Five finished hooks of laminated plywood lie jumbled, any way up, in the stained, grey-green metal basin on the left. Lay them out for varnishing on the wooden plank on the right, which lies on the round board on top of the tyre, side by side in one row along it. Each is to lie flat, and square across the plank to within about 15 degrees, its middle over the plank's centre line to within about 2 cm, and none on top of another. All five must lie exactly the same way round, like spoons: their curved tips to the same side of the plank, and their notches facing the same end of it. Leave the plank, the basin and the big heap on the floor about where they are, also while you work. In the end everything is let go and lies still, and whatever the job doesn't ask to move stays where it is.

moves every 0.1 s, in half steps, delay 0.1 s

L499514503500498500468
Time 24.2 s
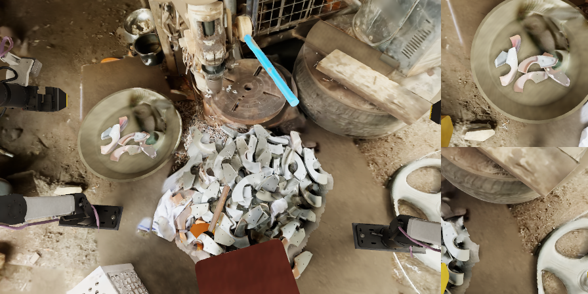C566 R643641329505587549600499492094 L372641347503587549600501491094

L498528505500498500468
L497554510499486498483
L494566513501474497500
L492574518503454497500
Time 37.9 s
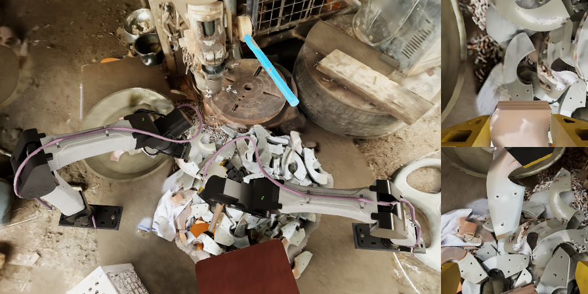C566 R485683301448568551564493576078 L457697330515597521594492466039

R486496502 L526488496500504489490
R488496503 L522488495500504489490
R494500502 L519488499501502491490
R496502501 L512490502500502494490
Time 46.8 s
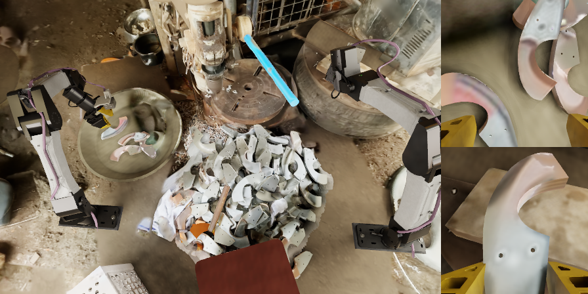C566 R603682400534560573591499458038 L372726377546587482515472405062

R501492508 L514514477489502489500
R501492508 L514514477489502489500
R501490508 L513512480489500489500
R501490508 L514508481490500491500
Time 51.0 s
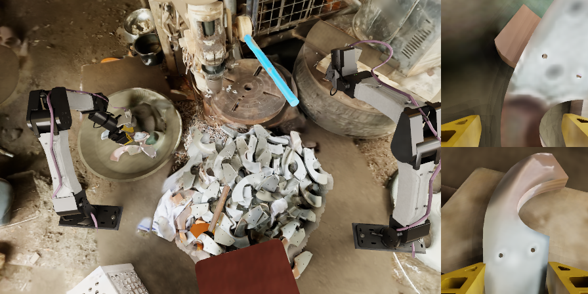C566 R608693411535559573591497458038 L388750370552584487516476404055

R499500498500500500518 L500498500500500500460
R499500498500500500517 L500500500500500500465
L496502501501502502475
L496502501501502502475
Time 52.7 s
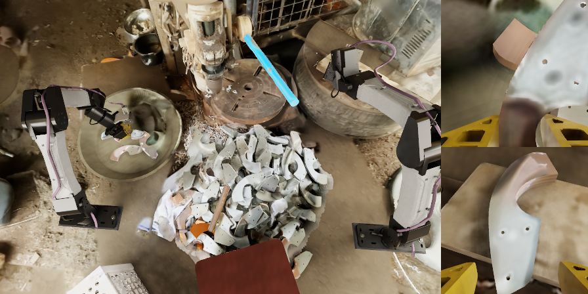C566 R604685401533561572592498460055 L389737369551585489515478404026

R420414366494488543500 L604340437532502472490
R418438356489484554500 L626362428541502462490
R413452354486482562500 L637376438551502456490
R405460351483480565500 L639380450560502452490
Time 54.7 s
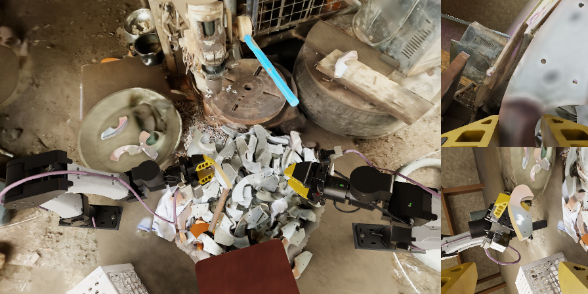C566 R535654291414536537531593480055 L491673307596503527514580441026

R432458476499508524500 L562382499518490465490
R445460503501510519500 L542410509510492472490
R455454512503508518500 L531430513506492478490
R472452511502506516500 L513444510503494481490
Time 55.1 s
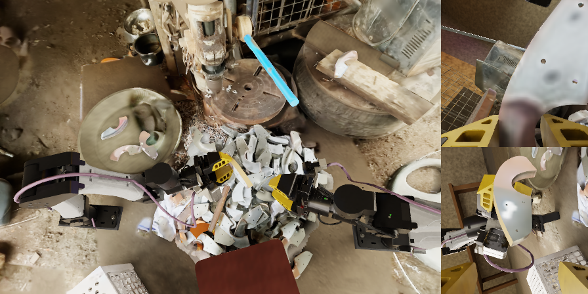C566 R526654286413532537525594477055 L503662306595490529524583449026

R483454505503502514500 L502450506501496482490
R490458502503502512500 L494450502501498482490
R492462501502502510500 L494446500501498482490
R492464501502500510500 L494446500501498480490
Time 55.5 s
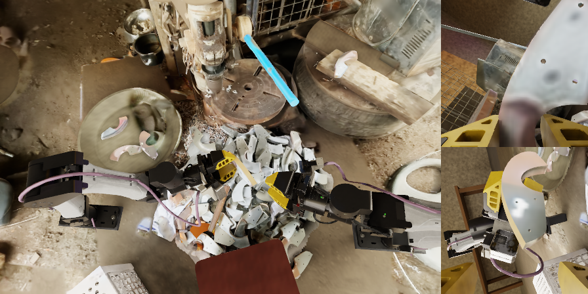C566 R524653287413530539522595477055 L505663307595491530524583450026

R491464499504500509500 L494446500501498480490
R493470499503500507500 L494446500501500480490
R496482500 L494450500501500482490
R499494498 L494458500500500485490
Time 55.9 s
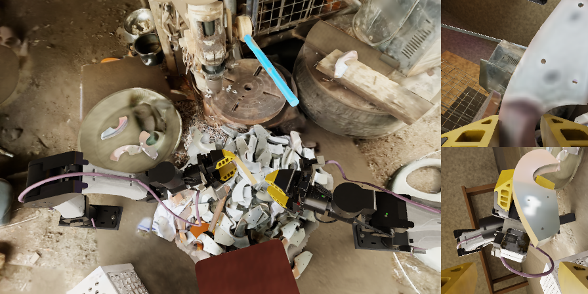C566 R523649288412526539518596478055 L505661307594488531527583451026

L494468500500500489490
L496478500500500494490
L496486500
L498496501
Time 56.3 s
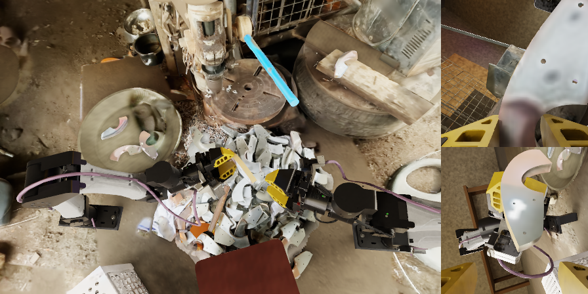C566 R523648287412526539518596478055 L504656307593483531531581451026

hold
L501508502
L501508502
L500508500
L502508499
L502508499
L500506500
L500506500
L501506502
L500506500
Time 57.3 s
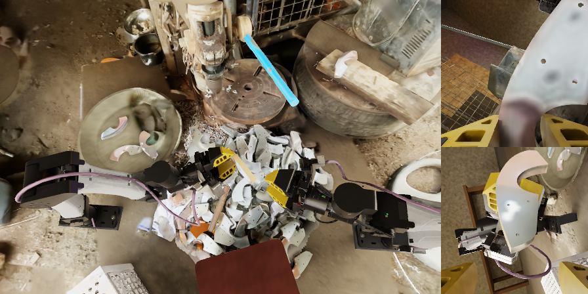C566 R523648287412526539518596478055 L504655307593482531532581451026

L500504500
hold
hold
hold
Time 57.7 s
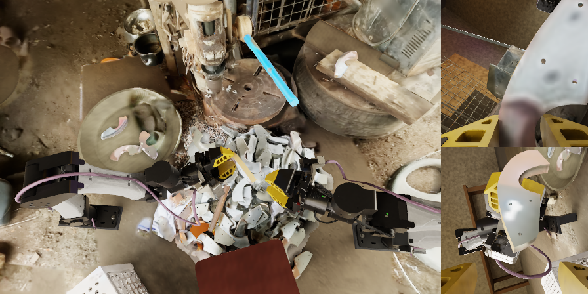C566 R523648287412526539518596478055 L504656307594483531531581451026

hold
R490502508500496506522
R481502518502490514522
R466510529502486521513
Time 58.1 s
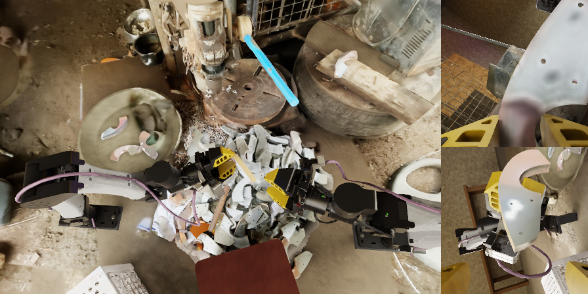C566 R522647287411523538516596479076 L504656307594483531531581451026

R460524535502486521500
R461522527501486519500
R464510517502488516500
R468496513502490514500
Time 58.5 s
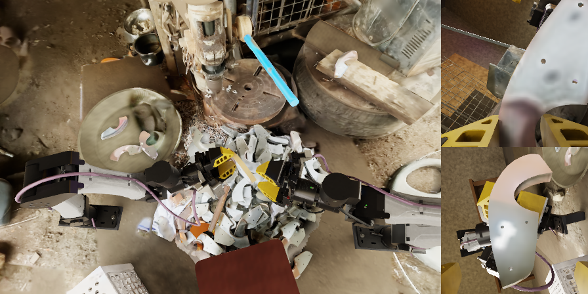C566 R517653293408519535512597479077 L504656307594483531531581451026

R472496511502494510500
R477496513501496508500
R477490513501498508500
R484484513501498508500
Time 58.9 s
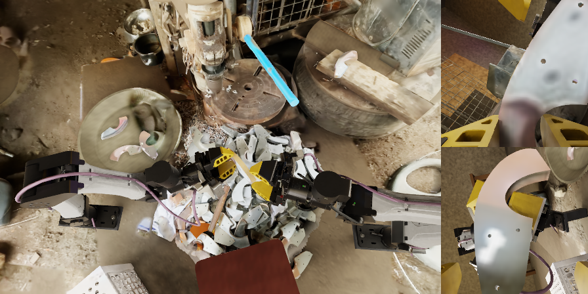C566 R514655293407518533512597479077 L504656307594483531531581451026

R483484516503500507500
R483486516502500506500
R479490517
R484492515
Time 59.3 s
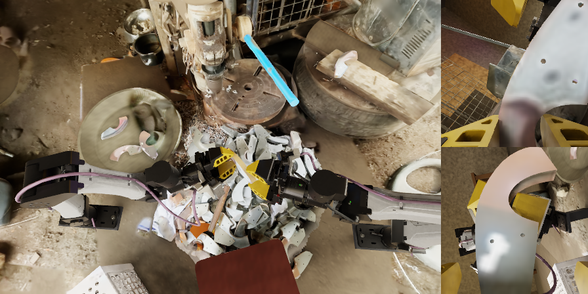C566 R511655294407517533511597479077 L504656307594483531531581451026

R490492513
R494490511
R496488510500500506500
R496488510500500506500
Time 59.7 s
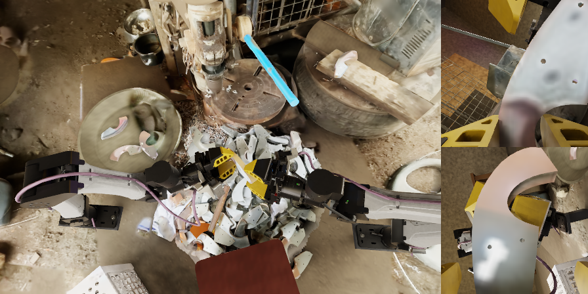C566 R510655295407517533511597479077 L504656307594483531531581451026

R495490509
R495492504
R497496499
hold
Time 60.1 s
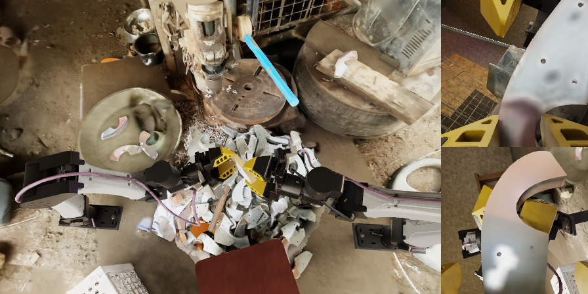C566 R510654296407515533509598480077 L504656307594483531531581451026

hold
hold
hold
R500502500499500498460
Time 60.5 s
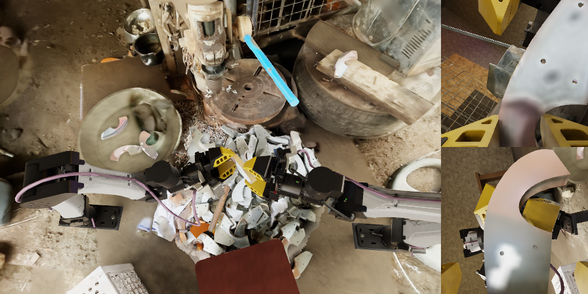C566 R510653296407515533508598480077 L504656307594483531531581451026

R500502500499500498460
R500502500500500500460
R500500500500500500461
R500500500500500500462
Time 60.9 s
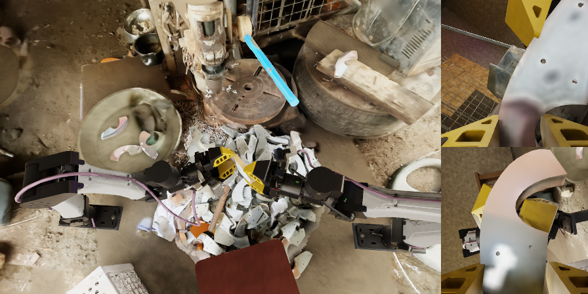C566 R510654296407515533509598480038 L504655307593483531532581451026

R501500502500500500462
R500500500500500500462
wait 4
L500502500500500500524
L500504500500500500524
L500504500500500500521
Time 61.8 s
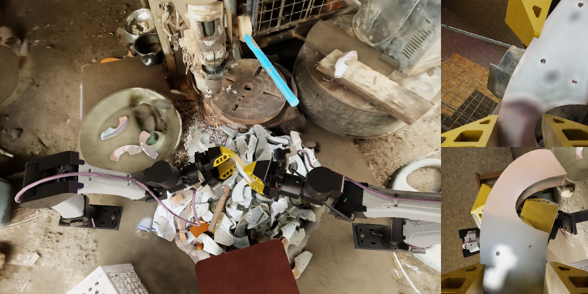C566 R510654296407515533509598480038 L504655307593483531532581451038

hold
hold
hold
hold
hold
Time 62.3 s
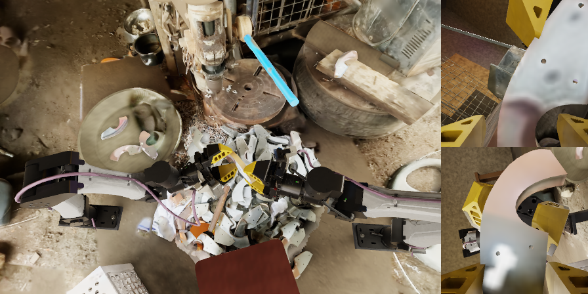C566 R510654296407515533509598480038 L504655307593482531532581451048

L488506496
L475510491
R514498497 L446516489
R527496491 L425508489499500498500
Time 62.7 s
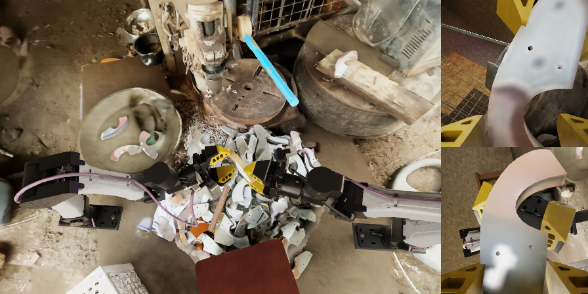C566 R510654296407515533509598480038 L501659306594485531530582451048

R558498488 L403512516489492500500
R586498483501502497490 L394520543477484503500
R616510494505508491490 L399532571461472511500
R630524506508512484490 L407546591447462519500
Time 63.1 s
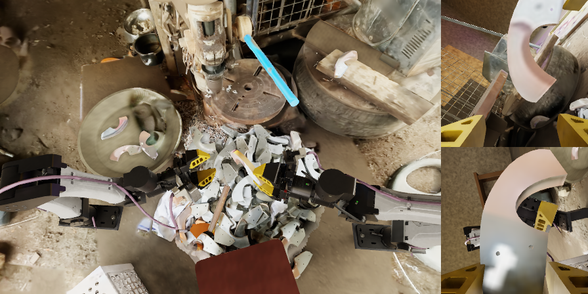C566 R518654294407516533509597480038 L486663307593489535529580448048

R643548528517522467490 L416562596437458530500
R648566540522528452490 L419584598429458537500
R645576556524532441490 L419604598425456543500
R647584566522534433490 L418610596423456544500
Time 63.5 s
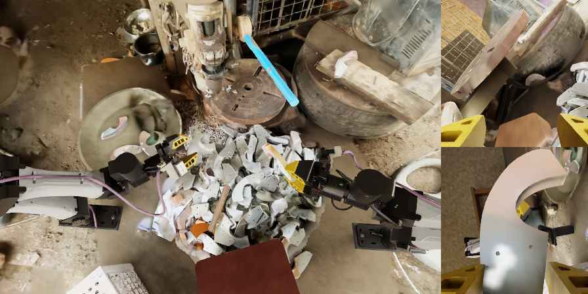C566 R539655298413521544516598485038 L472666322584508554535568435048

R644588580520536427490 L418602591422456542500
R642590585519534423490 L416592586423456540500
R635582594515530420490 L413588578423458538500
R628568599513528421490 L414590569423460538500
